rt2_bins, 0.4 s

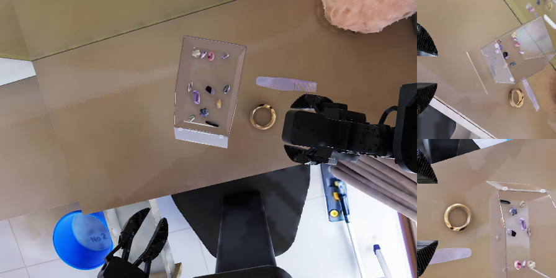R 189 -157 140, 6 40 -92, 93 -35 -9, 71. L 52 166 123, 56 -45 -69, -73 -66 -16, 34. Camera 294 -64 855, -13 10 -99, -21 -98 -8

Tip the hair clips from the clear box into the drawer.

0 128 128 128 128 128 128 81 167 112 129 98 113 152 175
